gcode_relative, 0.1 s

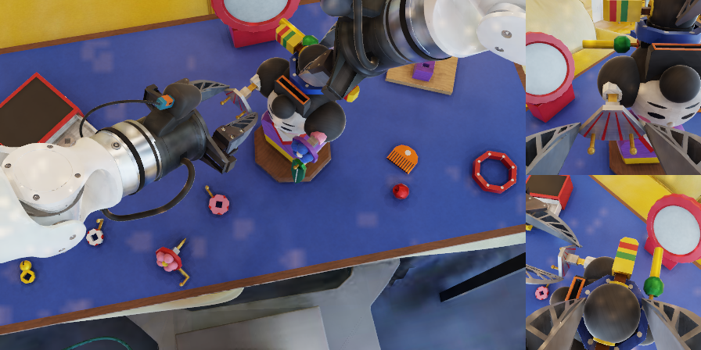R 427 -92 439, 36 44 -82, 78 -63 0, 45. L 421 16 367, 52 -73 -45, -81 -59 2, 53. Camera 78 31 1036, 34 -5 -94, -15 -99 0

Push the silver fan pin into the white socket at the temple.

T1 G91 G1 X0.2 Y-0.3 Z-0.1 A0.0 B0.0 C0.0 S0.0
T2 G91 G1 X1.8 Y-2.0 Z0.1 A0.0 B0.0 C0.0 S12.3
